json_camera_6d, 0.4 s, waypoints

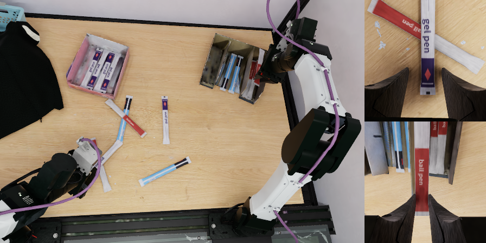R 254 -148 883, -16 -8 98, 89 42 18, 17. L -287 157 800, 30 -19 93, 78 61 -12, 47. Camera 853, 15 -37 -92
{"right": {"position": [0.254, -0.148, 0.883], "rotation": [0.429, -0.903, -0.004, 0.888, 0.421, 0.182], "gripper": 0.017}, "left": {"position": [-0.287, 0.157, 0.800], "rotation": [0.550, -0.765, -0.334, 0.780, 0.614, -0.120], "gripper": 0.047}}

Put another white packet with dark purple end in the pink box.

{"right": {"position": [0.260, -0.147, 0.884], "rotation": [0.451, -0.893, -0.007, 0.882, 0.444, 0.158], "gripper": 0.001}, "left": {"position": [-0.287, 0.157, 0.800], "rotation": [0.552, -0.764, -0.334, 0.779, 0.615, -0.120], "gripper": 0.048}}
